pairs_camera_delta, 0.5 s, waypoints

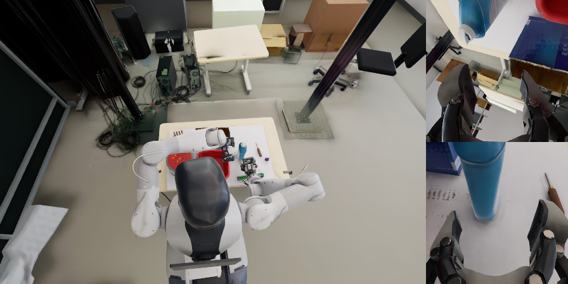R 233 126 1304, -15 -67 73, 98 -21 2, 85. L 104 11 1181, 40 14 90, -91 17 38, 55. Camera 1294, 0 -49 -87

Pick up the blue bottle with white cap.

R: position x=-20 y=+2 z=+6 rotation rx=+11.7 ry=-1.0 rz=+9.4 grip=+1 | L: position x=+2 y=+3 z=-1 rotation rx=-0.1 ry=+0.1 rz=+0.4 grip=+1
